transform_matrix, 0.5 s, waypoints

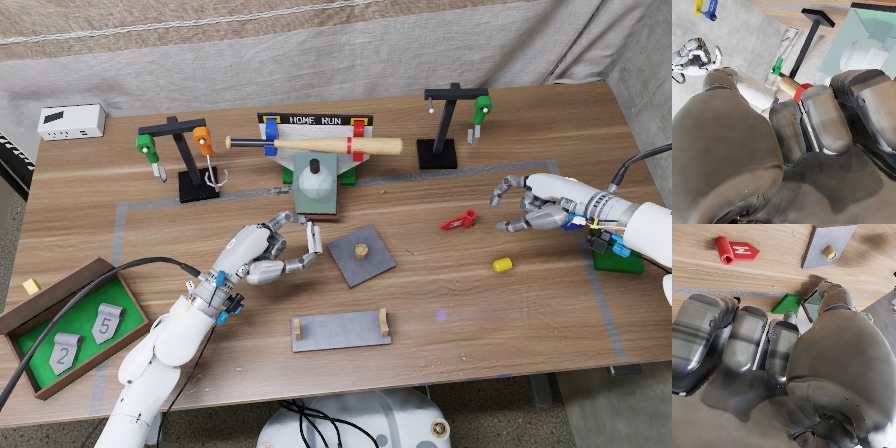R 525 -281 221, 0 58 -82, -99 12 8, 38, tips -52 -136 240, -48 -183 240, -21 -138 141, 0 -139 138, 20 -145 131. L 527 64 194, 7 -93 -35, 97 -3 25, 42, tips -54 136 236, -54 190 237, -21 140 139, 0 142 135, 20 148 127. Camera 115 69 1030, 47 -6 -88, -13 -99 0
right matrix: -0.148 -0.989 0.001 0.525 -0.809 0.122 0.575 -0.281 -0.569 0.085 -0.818 0.221; gripper: 0.038; thumb: -0.052 -0.136 0.240; index: -0.048 -0.183 0.240; middle: -0.021 -0.138 0.141; ring: 0.000 -0.139 0.138; little: 0.020 -0.145 0.131
left matrix: 0.247 0.967 0.067 0.527 0.356 -0.027 -0.934 0.064 -0.901 0.255 -0.351 0.194; gripper: 0.042; thumb: -0.054 0.136 0.236; index: -0.054 0.190 0.237; middle: -0.021 0.140 0.139; ring: 0.000 0.142 0.135; little: 0.020 0.148 0.127

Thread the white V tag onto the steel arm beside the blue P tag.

right matrix: -0.587 -0.736 -0.336 0.542 -0.443 -0.054 0.895 -0.131 -0.677 0.675 -0.295 0.228; gripper: 0.041
left matrix: 0.234 0.970 0.061 0.522 0.063 0.048 -0.997 0.034 -0.970 0.237 -0.050 0.227; gripper: 0.000; thumb: -0.055 0.136 0.236; index: -0.054 0.189 0.237
